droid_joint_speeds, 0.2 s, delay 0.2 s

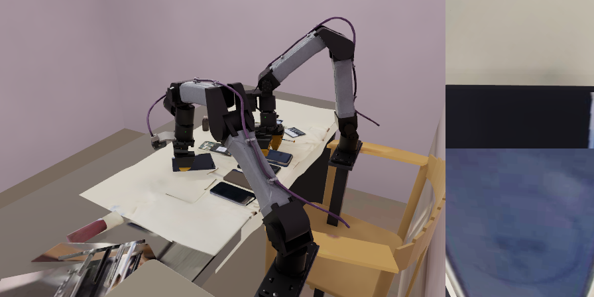R joints 24 103 61 -54 -17 23, 234 -153 25, -21 23 -95, -2 -97 -23, 88. L joints -30 146 135 -75 -5 -69, 448 74 36, 10 5 -99, 64 -77 2, 85. Camera -134 864 600, 42 -77 -47, -88 -48 0

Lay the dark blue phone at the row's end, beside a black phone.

[0.00, 0.00, 0.00, 0.00, 0.00, 0.00, 0.07, 0.00, 0.05, 0.06, -0.03, 0.00, 0.00, 0.32]
